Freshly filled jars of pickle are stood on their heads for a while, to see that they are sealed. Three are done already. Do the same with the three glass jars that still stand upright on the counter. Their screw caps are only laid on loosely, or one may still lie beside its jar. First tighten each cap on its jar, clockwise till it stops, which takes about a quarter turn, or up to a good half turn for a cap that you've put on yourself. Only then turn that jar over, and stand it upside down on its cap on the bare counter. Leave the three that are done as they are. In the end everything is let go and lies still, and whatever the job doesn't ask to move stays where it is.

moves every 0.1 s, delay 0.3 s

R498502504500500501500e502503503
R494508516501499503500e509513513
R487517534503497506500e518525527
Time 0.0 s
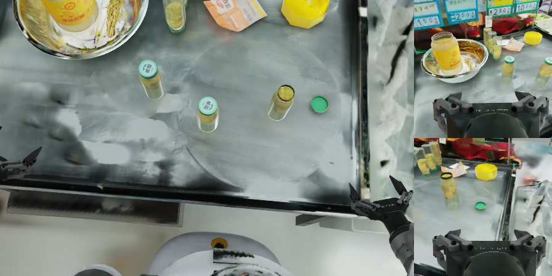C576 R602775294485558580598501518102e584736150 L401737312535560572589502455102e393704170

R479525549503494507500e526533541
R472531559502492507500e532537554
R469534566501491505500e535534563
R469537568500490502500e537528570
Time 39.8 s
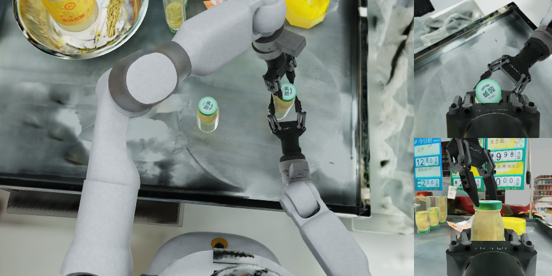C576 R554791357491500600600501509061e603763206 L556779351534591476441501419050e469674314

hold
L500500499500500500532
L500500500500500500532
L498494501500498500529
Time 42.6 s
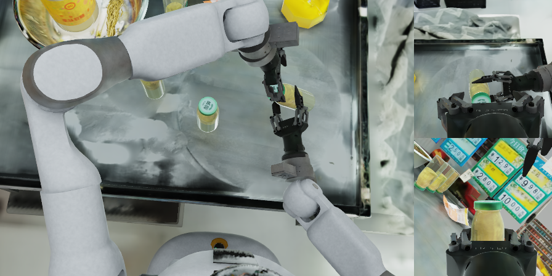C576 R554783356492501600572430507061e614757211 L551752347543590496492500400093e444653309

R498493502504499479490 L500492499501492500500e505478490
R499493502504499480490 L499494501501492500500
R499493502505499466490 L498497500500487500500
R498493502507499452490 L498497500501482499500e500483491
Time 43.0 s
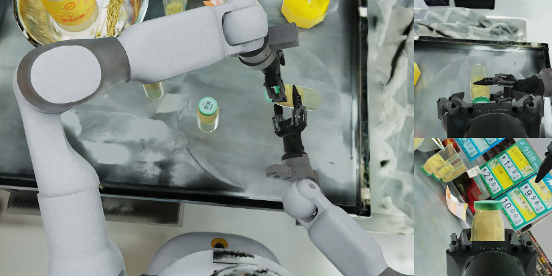C576 R554783356492502600548412505061e617755215 L551750346544590501503500400093e444647307

R498491502508498448490e506495511 L501496498501482499500e506476488
R498492502508498448490e493506492 L497497499501482501500
R502495502508501445490 L497498500501481500500
R503496501509501441490 L499497498501482500500e510481489
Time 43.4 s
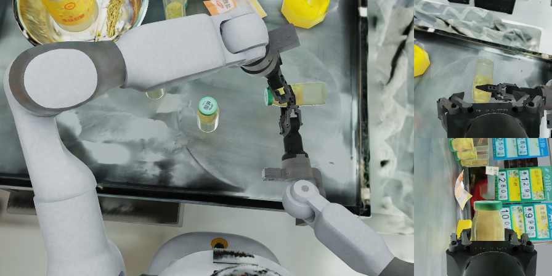C576 R553783356490501600490400500061e621753220 L550749346544589511526499403093e444642304

R504494502510501436490 L500495498501482499500e514478488
R504492503511501434490 L498496501502481500500
R505490504512500433490e499501502 L496498500501481500500
R505490503512500433490e499501500 L499497499501482500500
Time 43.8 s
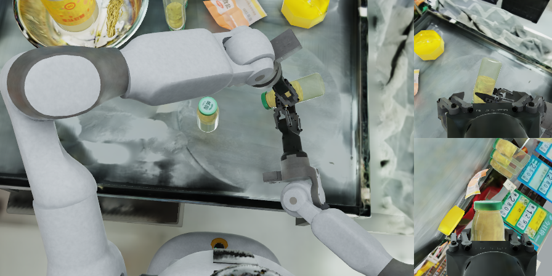C576 R553784356490503599431428495061e620753220 L551748346540589523551499414093e447636300

R508494502508502457490 L500497500501489500500
R504495502504502484490 L501498499e497505504
R501495502 L500498501e494507504
R500494502
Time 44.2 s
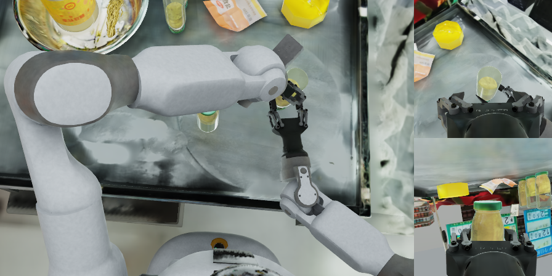C576 R554783356491502600400497491061e622752222 L550748346534589532570499429093e450632298

R500494502 L500498501
R500494502 L499498501
R499494502
R499495502
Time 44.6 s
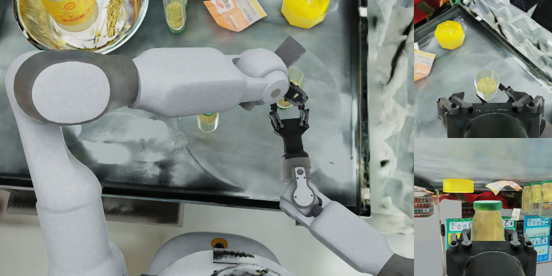C576 R554783356491501600400500491061e622752222 L550748346534588532570499429093e450633299

R500497501
R500498500
hold
hold
L502505502500500500486
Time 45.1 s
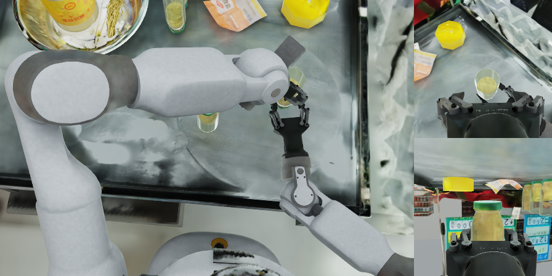C576 R554782356491500600400500491061e622752223 L550748346533588533571500429093e450633299

L504511504500500500486
L505515505500500501489e499521514
L505515506e497525516
Re504496507 L506514505
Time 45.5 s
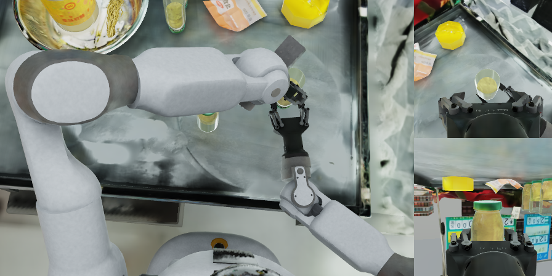C576 R554782356491500600400500491061e622751223 L550749347533588533570500429083e450635300

Re505495508 L504508504
L504509504
L505511505e499518509
L505515505e498522511
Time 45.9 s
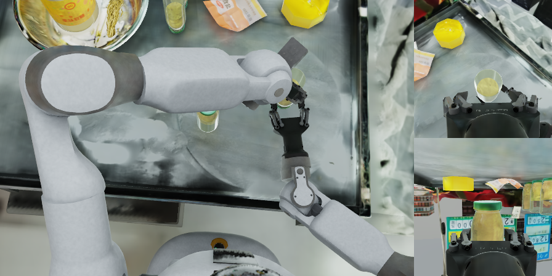C576 R554781357491500600400500491061e622751224 L552754348533589533570500429080e450642304

L505514504
L505513506
L506514506
Re504496507 L505514505
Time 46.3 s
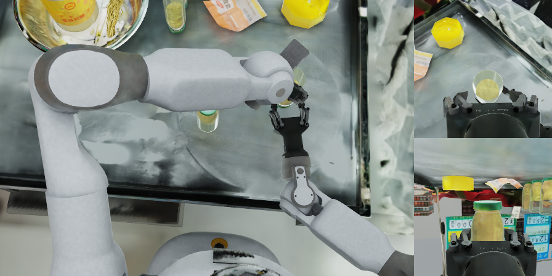C576 R554782356491500600400500491061e623750225 L553759350533589533571500429080e451647307

Re504495507 L502509503500500500460e498513505
L501504502500500500460e495512504
L501502501500500499460
L501501501500500499460
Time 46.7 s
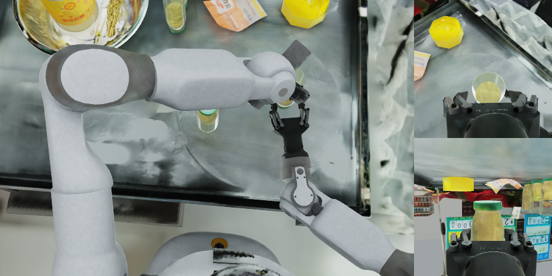C576 R554781356491500600400500491061e623750226 L555763352533589533570501429071e452651309

R499501500500500501535 L500502501500500500460
R499500499500500501535 L500501501500500500460
R501501493499500500531 L501506504
R501503487499500499512 L502509506
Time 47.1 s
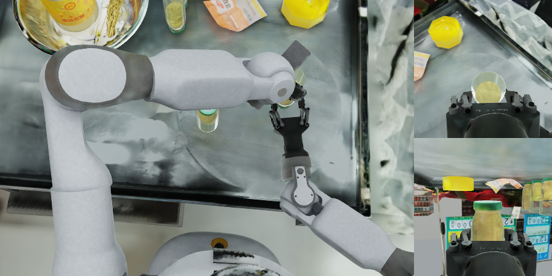C576 R554781357491500600400499491063e624749226 L555763352533589533570500429061e452653310

R502504484 L501513507
R502506483e508493496 L500512507
R503505483e508492496 L501512508
R502504483 L501512508e501514504
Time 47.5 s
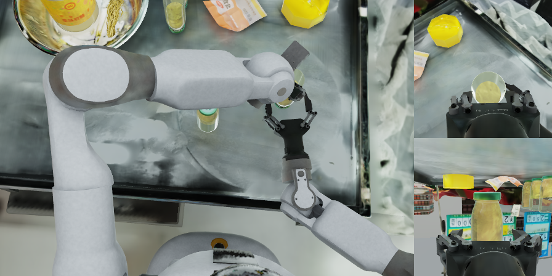C576 R554780353491499600400500491095e625748225 L555767353533589532570500429061e452656311

R502502487 L501510507e500513504
R501505485 L502507509
R502504485 L502505513
R502505483 L502505514
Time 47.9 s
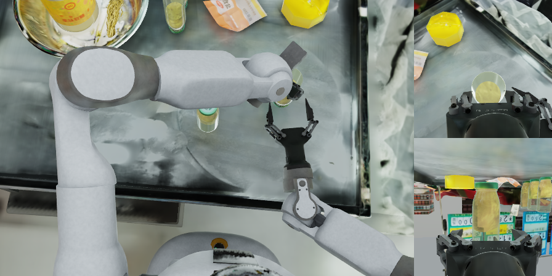C576 R555780348491499600400500491095e627746223 L555773355533589532570500429061e454660312

R502504483 L501507513
R502504483 L501508514
R502504483 L501507514
R502504485 L500506512
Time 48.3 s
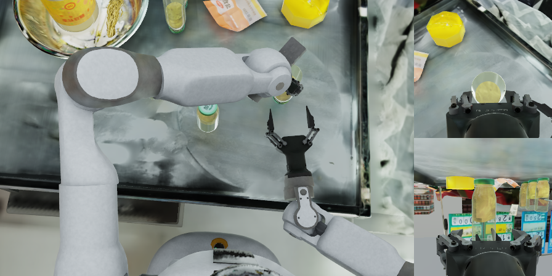C576 R555780342491499600400500491095e629745220 L556775360533589532570500429061e455663313

R501504491496500523500 L500505510
R501504496493500545500 L500506509
R502502499493500551500 L501506508
R502501499494500550500e463527429 L501506507
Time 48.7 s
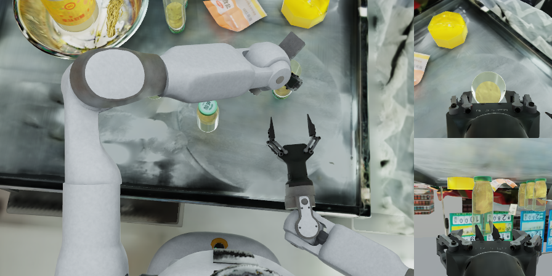C576 R556781337491500600401485491095e628745215 L556778365533589533570500429061e456665314

R507503497496503533500e465523441 L501503504
R509502497495503533500e476512464 L500503504
R505504499494501542500 L501504504
R502501499496501531500 L500504503
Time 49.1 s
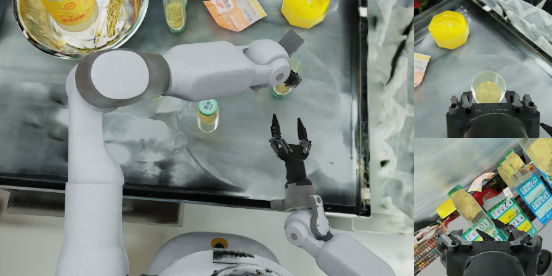C576 R555780337490499599429430492095e622749203 L557780367533589533570500429061e458667314

R501503499496501529500e474510474 L501504502
R500503498495500535500e467511468 L501504503
R504503497495502534500 L500504503
R504503499495501534500 L500504503
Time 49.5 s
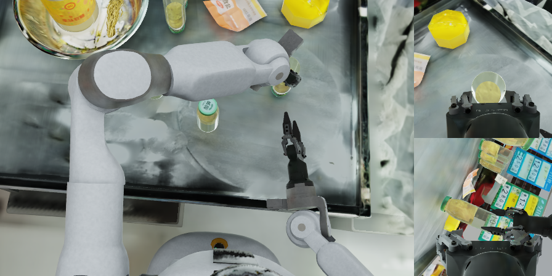C576 R555780338490499599471404496095e613753193 L557781368533589533570500429061e458669314

R501502499495500537500 L501504503
R502502499495501534500 L501504502
R502503498494501536500 L501503502
R501503499494501542500 L501504502
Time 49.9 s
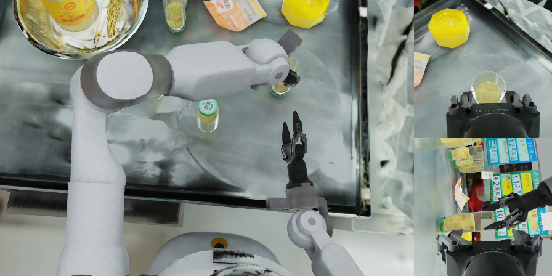C576 R555780337490499600524403502095e603756185 L557783369533589532570500429061e459670314

R501502499496501533500 L501503502
R501503499495501535500 L501503501
R501505498493500546500 L501505500
R501503498496500530500 L501504500
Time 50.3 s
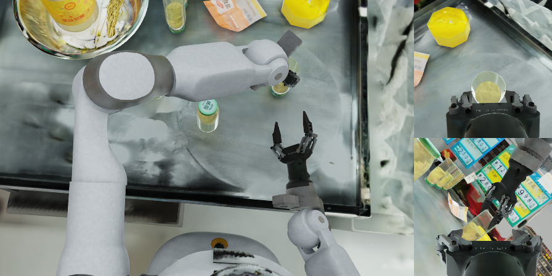C576 R555780337491499600570428506095e596758181 L557785369533589533570500429061e459671315

R502504498496501530500 L500506499
R501505499493500545500 L499507498
R500504498495500530500 L499507498
R502503499499501507500e501499500 L498507497
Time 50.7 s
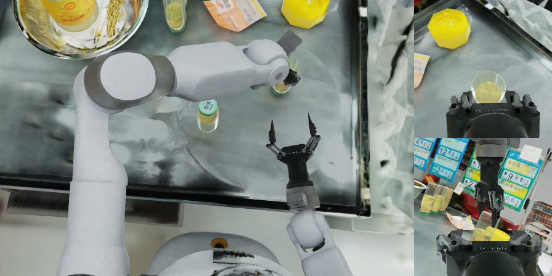C576 R556780337491499600596475508095e591759179 L557785370533588533570500429061e460671315

R500504499e504499501 L498507497
R498504499 L498507496
R499503499 L498506496
R500503499 L498506496
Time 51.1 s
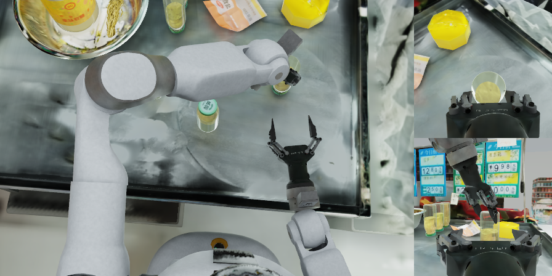C576 R556780337492500600600500508095e588759178 L558785370534588534570500429061e460671315

R500502499 L498506496
L498506496
L498506496
L498506496
L498506496
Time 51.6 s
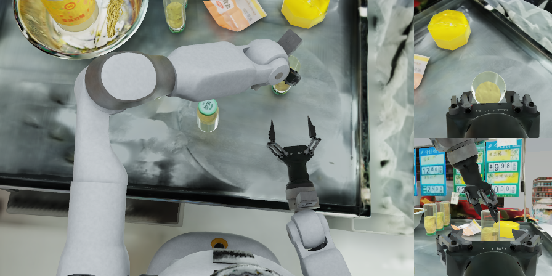C576 R556781337492500600600500508095e589759179 L558785370534588534570500429061e460671315

R485503500500495501500e503501504 L498506496
R448509498500484501500e507505515 L498506496
R410516492500473500500e512509528 L498506496
R395521481500467500500e515510535 L498506496
R408522473500468499500e514508534 L498506496
R442517478500478498500e510504524 L498506496
R477508491501491499500e505502511 L498506496
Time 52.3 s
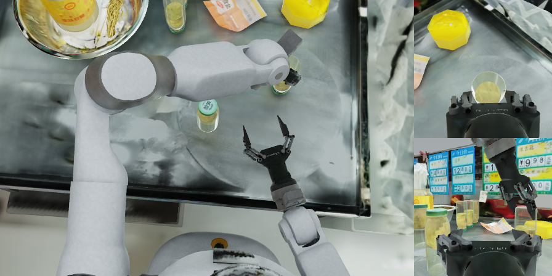C576 R525786334459500591591502541095e593761186 L558785370534588534570500429061e460671315

R495502499 L498506496
L498506496
L498506496
L497506496
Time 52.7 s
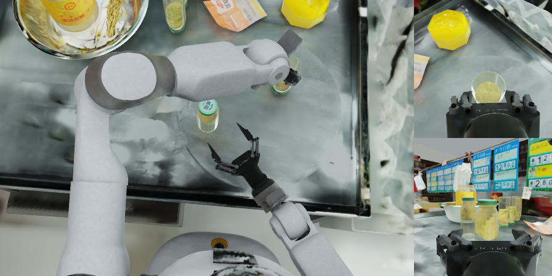C576 R510791328443500582582500557095e596763192 L558785370534588534570500429061e460671315

L498506496
L498506496
L498506497
L497506496
L497506496499500501534
L497506496499500501534
L490485489499500501530
L485460483500500500513
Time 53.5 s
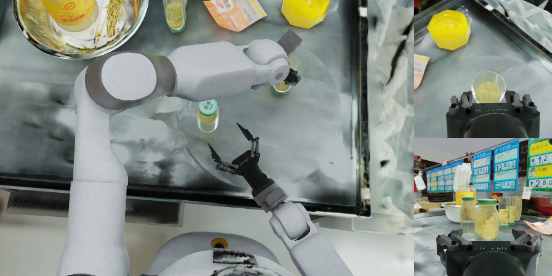C576 R510791329443500582582500557095e596763193 L558785370534588534570500429063e459670314

L491465490
L500488493
L501502495
hold
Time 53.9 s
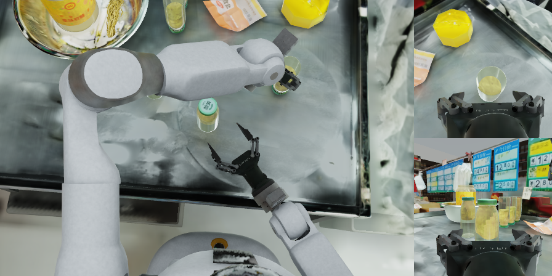C576 R510791329443500582582500557095e596763193 L553776367533588534571501429093e455666314

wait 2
L491498500500501501500e495494498
L468492498501504503500e481480493
L436485494502506506500e462463484
L412481482500507508500e448452473
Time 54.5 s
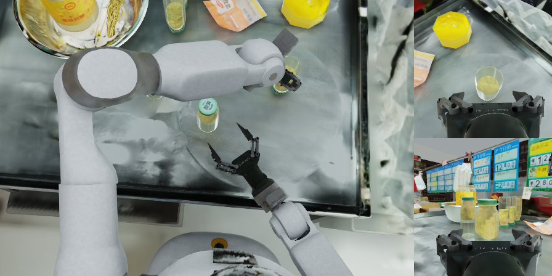C576 R510791329443500582582500557095e596763193 L553776365533589533570500428093e450661312

L405482462497507507500e442450463
L410484446494507505500e441455456
L427489436492506503500e447465454
L448493439492505501500e458476460
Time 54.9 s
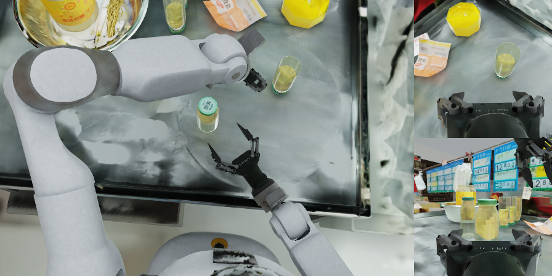C576 R510791329443500582582500557095e596763193 L521769361528591531563507423093e435648304

L472497456495503499500e474487474
L489499480e489495488
L498500494
hold
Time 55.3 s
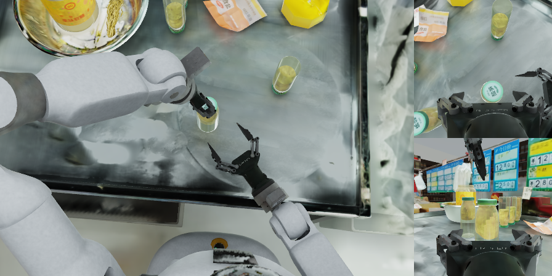C576 R510791329443500582582500557095e596763193 L497765340528594520558501418093e418637291

hold
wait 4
R497499504500500500486 L503504502500500500476
R493499509500500500486 L505508503500500500476
R490499512500500500489 L506511503499500501482e524491508
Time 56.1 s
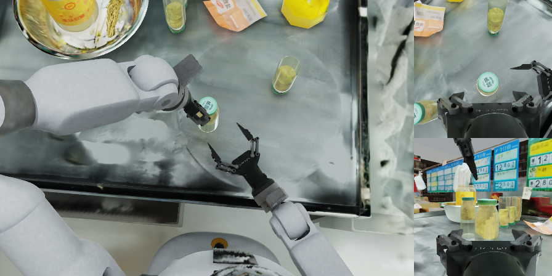C576 R510791329443500582582500557095e596763193 L497765339528594520558500418093e416635289

R490499512 L506510504500500500494e528488508
R490500511 L503509505
R491500511 L502510504
R494500507 L503507502e516496505
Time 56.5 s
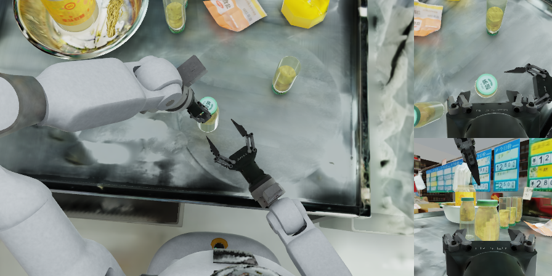C576 R507790333443500582582500557081e594765196 L500769340528594520557500418071e421635291

R495500506 L503506502e517494504
R494501507 L502506503
R493500508 L502507502
R494500507 L502508501
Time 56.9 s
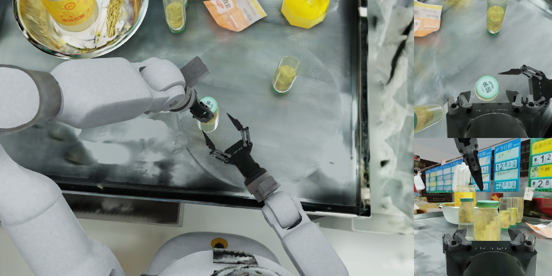C576 R505790336443500582582500557081e591766199 L501772341528594520557500418070e427633293

R494500506e502501510 L502507502e511500505
R494500506e503501510 L502506502e513499504
R495501505 L501505502
R497502504 L501505502
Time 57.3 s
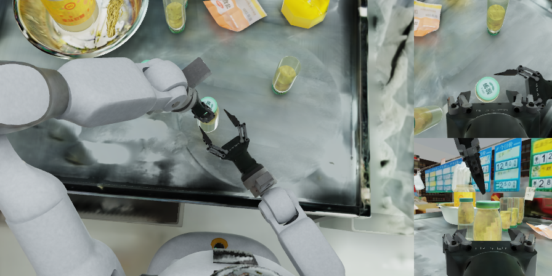C576 R502790339443500582582500557081e590767202 L501774341528594520557500418070e430633294

R498501503 L501505500
R497500503 L501504500
R497500504 L501504501
R496500504e504500509 L502505502
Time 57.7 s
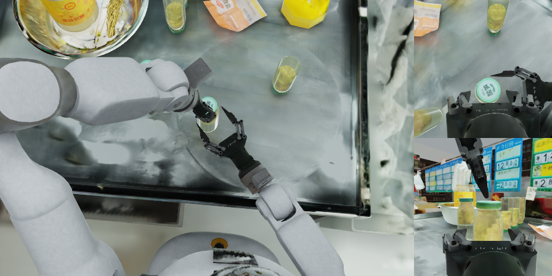C576 R501790341442500582582500558081e590768205 L502776341528594520557500418070e432634295

R497500504e505500510 L502505502
R497501503 L502504502
R498502504 L502504501
R498501504 L502504501
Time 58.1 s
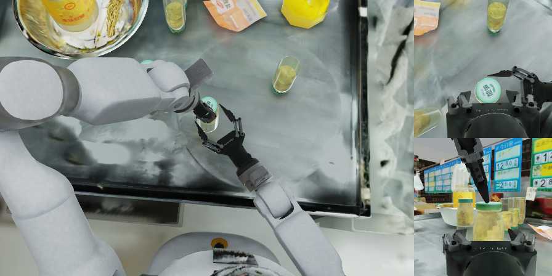C576 R499790343443500582582500557081e590768207 L502778342528594520557500418070e433635296

R497500504 L503504501
R496500503 L503504502
R497501502499500500460e505499507 L503503501500500500460
R499501501499500500460e507499507 L502501501500500500460
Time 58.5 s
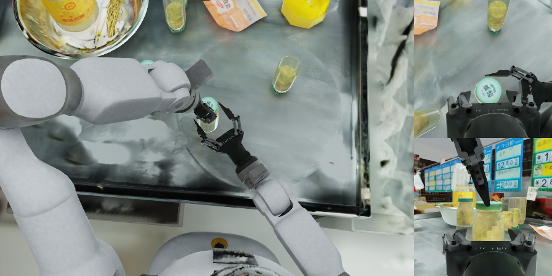C576 R499790344443500582582500557081e591768209 L502779342528594520558500418070e433636297

R500501501500500500460 L502500501500500500460
R500501500500500500460 L502501501500500500460
R499501500500500500460 L502501501500500500460
R499501499500500500460 L501501500500500500460
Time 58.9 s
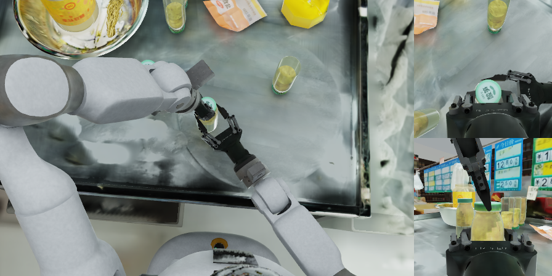C576 R498790345443500582582500557062e591768211 L502780342528594520558500418050e434636298

L501501500
hold
hold
hold
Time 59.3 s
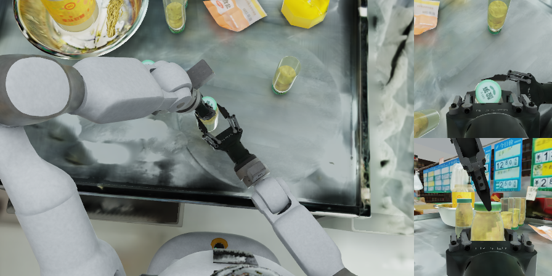C576 R499790345443500582582500557062e591768211 L503780343528594520558500418050e434636298

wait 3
L500501499500509500490
L501501499500517500490
L500500499499519500490
L500500500500519500490
L501501500500519500490
L501501500500519500490
L501501501500519500490
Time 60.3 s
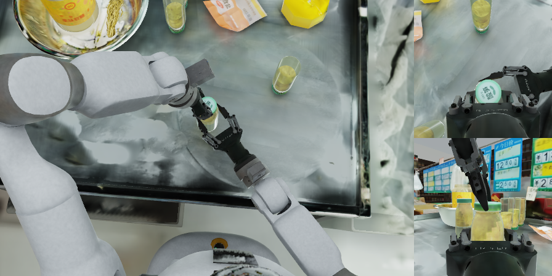C576 R498790345443499582582500557062e591768211 L503780342532594512534500406050e435637299

L501500500500519500490e501507505
L501500500500520500490e500508505
L501500501500519499490
L501500501500519499490
